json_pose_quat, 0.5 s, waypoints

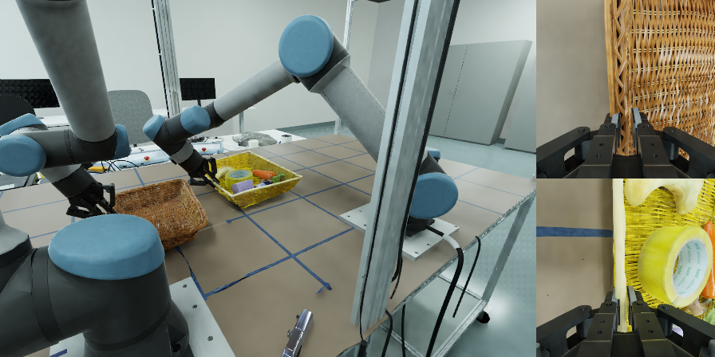R 491 36 68, 2 -61 -79, 2 -79 61, 7. L 414 377 71, -4 -41 -91, -9 -91 41, 10. Camera -343 355 440, 77 -52 -38, -56 -83 0
{"right": {"position": [0.491, 0.036, 0.068], "rotation": [0.321, 0.947, 0.015, 0.007], "gripper": 0.007}, "left": {"position": [0.414, 0.377, 0.071], "rotation": [0.210, 0.976, -0.049, -0.012], "gripper": 0.010}}

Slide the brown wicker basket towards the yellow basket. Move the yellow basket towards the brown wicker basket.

{"right": {"position": [0.485, 0.071, 0.066], "rotation": [0.298, 0.954, 0.003, 0.000], "gripper": 0.000}, "left": {"position": [0.409, 0.366, 0.071], "rotation": [0.198, 0.980, 0.002, 0.001], "gripper": 0.000}}
